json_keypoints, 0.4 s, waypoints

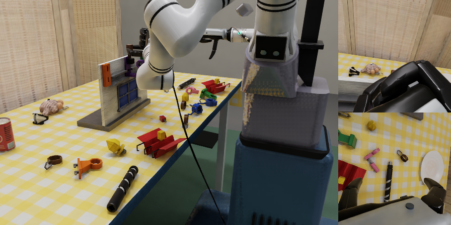R 340 -392 188, 46 34 -82, 87 4 50, 104, tips -5 40 132, -5 160 141, -14 89 85, -32 88 81, -51 93 79. L 462 11 242, 98 -5 -20, -2 -99 16, 17, tips 13 76 132, 15 117 138, 20 86 84, 37 87 77, 56 94 73. Camera -49 878 391, 36 -86 -35, -92 -39 0
{"right": {"points": [285.1, -432.0, 286.2, 286.6, -393.9, 156.7, 393.8, -389.2, 218.6], "thumb": [-4.5, 40.1, 132.5], "index": [-5.0, 159.8, 140.6], "middle": [-13.9, 88.6, 85.4], "ring": [-31.9, 88.0, 81.1], "little": [-51.1, 93.5, 78.7]}, "left": {"points": [344.2, 17.2, 266.5, 461.2, -7.0, 245.1, 461.8, 29.1, 239.1], "thumb": [12.9, 75.7, 132.1], "index": [15.5, 116.8, 138.3], "middle": [20.2, 86.1, 83.8], "ring": [37.4, 87.4, 77.2], "little": [55.5, 94.1, 72.5]}}

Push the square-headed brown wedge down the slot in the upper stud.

{"right": {"points": [285.1, -432.0, 286.2, 286.5, -393.9, 156.7, 393.9, -389.2, 218.6]}, "left": {"points": [345.9, 16.9, 253.9, 463.1, 0.9, 231.2, 463.4, 20.6, 228.0], "thumb": [12.9, 75.4, 132.2]}}
